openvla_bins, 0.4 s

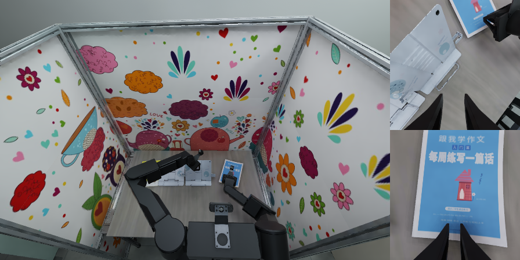R 266 382 1261, 19 22 96, 95 20 -24, 14. L 18 268 1143, 42 58 70, 61 38 -69, 27. Camera 1254, -3 -68 -73

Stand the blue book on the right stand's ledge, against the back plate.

128 128 128 128 128 129 36 134 133 120 126 128 118 66
